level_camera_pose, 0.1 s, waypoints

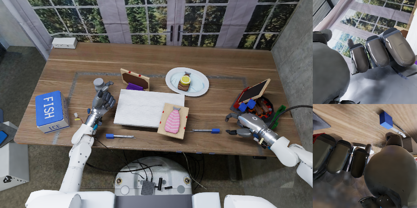R 362 902 402, -49 86 17, -8 15 -98, 40, tips -59 -135 237, -57 -185 237, -25 -143 134, -4 -144 128, 9 -151 122. L -204 764 536, 71 -69 15, 31 49 82, 36, tips -84 136 223, -82 179 223, -40 140 131, -21 144 128, -4 149 121. Camera 986, 1 86 50, 100 -1 0
R590725351451586517492515402040t500500500i500500500m500500500r500500500l500500500 L449691384571431515531549582036t500500500i500500500m500500500r500500500l500500500

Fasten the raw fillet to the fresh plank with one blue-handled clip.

R589728350448584515490511401042 L449691384571431515531550581038t500501500i501499500
